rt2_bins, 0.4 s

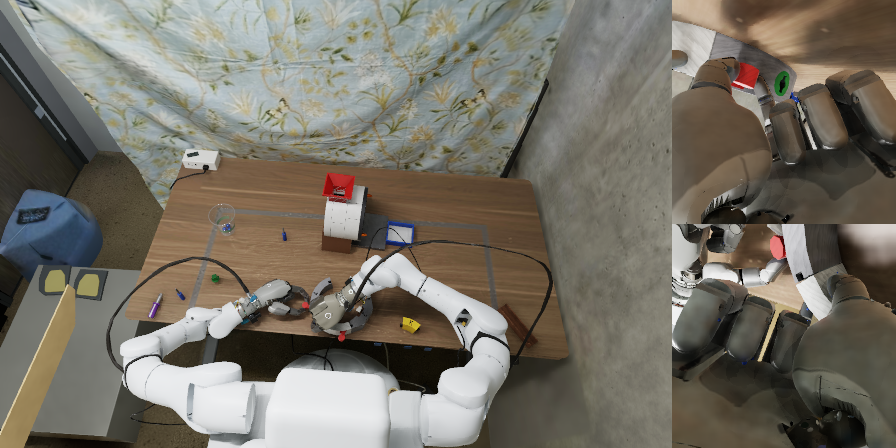R 349 72 38, 35 37 -86, 64 -76 -6, 21, tips -34 -157 232, -32 -188 233, -9 -152 134, 12 -153 130, 32 -157 124. L 389 122 33, -13 -74 -66, 95 -28 13, 16, tips -51 155 225, -51 183 227, -23 155 127, -2 156 126, 18 164 119. Camera -106 5 1329, 54 2 -84, 6 -100 1

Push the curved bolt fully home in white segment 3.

0 131 126 128 129 128 121 255 128 128 128 128 128 128 128 128 128 128 128 128 128 128 128 132 124 128 128 127 121 255 128 128 128 128 128 128 128 128 128 128 128 128 128 128 128
